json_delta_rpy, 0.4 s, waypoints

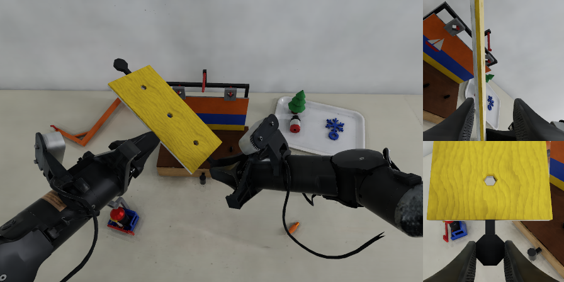R 332 -28 203, 30 81 -50, 83 -48 -27, 24. L 318 95 289, 85 -47 -25, -5 -54 84, 35. Camera 91 -20 628, 58 2 -81, 4 -100 0

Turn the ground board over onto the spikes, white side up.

{"right": {"position": {"x": -0.5, "y": -1.4, "z": 11.0}, "rotation": {"roll": 1.2, "pitch": -0.8, "yaw": -0.2}, "grip": 0.00}, "left": {"rotation": {"roll": 0.1, "pitch": -0.1, "yaw": -0.1}, "grip": 0.36}}
